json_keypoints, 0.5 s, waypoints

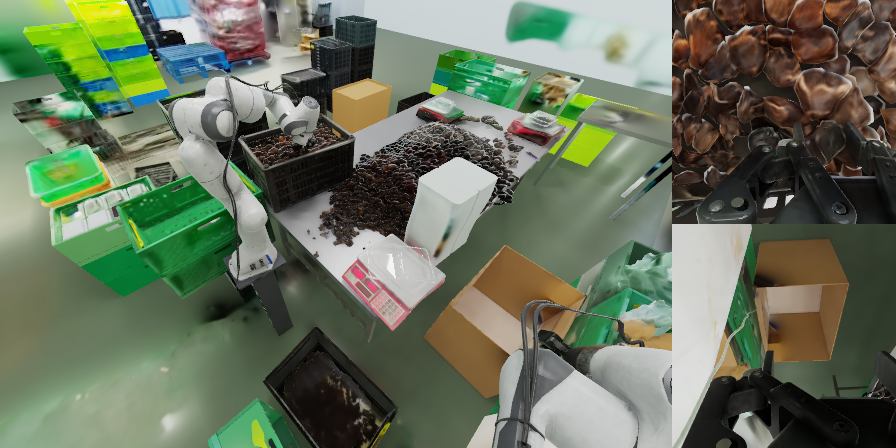R 345 -440 399, 48 2 -88, 0 100 2, 87. L 431 792 281, 6 46 -88, 99 -16 -2, 41. Camera -131 -254 994, 40 54 -74, 80 -60 0
{"right": {"points": [287.6, -442.5, 504.6, 345.0, -493.4, 397.8, 344.7, -386.1, 400.4]}, "left": {"points": [424.2, 736.8, 386.9, 461.1, 787.4, 280.1, 401.0, 797.4, 281.5]}}

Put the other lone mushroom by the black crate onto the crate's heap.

{"right": {"points": [287.6, -442.5, 504.6, 345.0, -493.5, 397.9, 344.7, -386.1, 400.5]}, "left": {"points": [418.8, 741.0, 381.6, 458.3, 793.1, 276.4, 398.2, 803.3, 276.5]}}
